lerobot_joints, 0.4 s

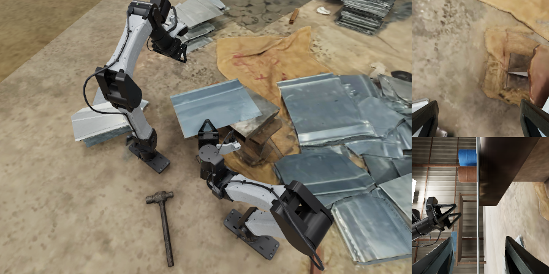R joints 84 66 22 41 45 91, 149 52 241, 77 64 -3, -1 -3 -100, 52. L joints 19 85 106 -86 11 13, 299 330 326, 47 -4 -88, 4 -100 7, 80. Camera -238 -241 886, 45 35 -82, 62 -79 0
{"right_j1.pos": 84.5, "right_j2.pos": 66.3, "right_j3.pos": 22.5, "right_j4.pos": 41.3, "right_j5.pos": 45.0, "right_j6.pos": 90.6, "right_grip.pos": 52, "left_j1.pos": 19.3, "left_j2.pos": 84.6, "left_j3.pos": 106.1, "left_j4.pos": -85.8, "left_j5.pos": 11.3, "left_j6.pos": 13.4, "left_grip.pos": 81}

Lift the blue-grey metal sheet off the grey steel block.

{"right_j1.pos": 82.9, "right_j2.pos": 68.2, "right_j3.pos": 24.9, "right_j4.pos": 43.6, "right_j5.pos": 41.2, "right_j6.pos": 90.2, "right_grip.pos": 0, "left_j1.pos": 19.3, "left_j2.pos": 84.6, "left_j3.pos": 106.1, "left_j4.pos": -85.8, "left_j5.pos": 11.3, "left_j6.pos": 13.4, "left_grip.pos": 82}
